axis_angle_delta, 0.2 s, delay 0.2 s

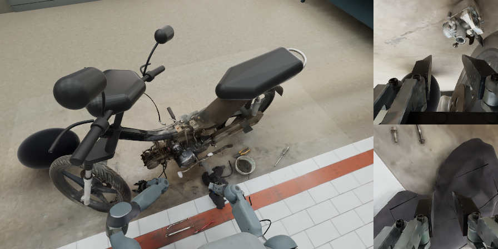R 418 -203 108, 41 16 -90, 81 -51 28, 25. L 548 340 159, 33 67 -67, -90 44 0, 35. Camera 112 74 1493, 53 -14 -83, -26 -96 0

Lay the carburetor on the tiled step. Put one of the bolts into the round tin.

right position: 1.7 6.1 -1.9; rotation: -0.07 -0.05 1.00 11.0; gripper: 2.4
left position: 0.5 4.9 -4.3; rotation: 0.09 -0.06 0.99 7.9; gripper: 3.6
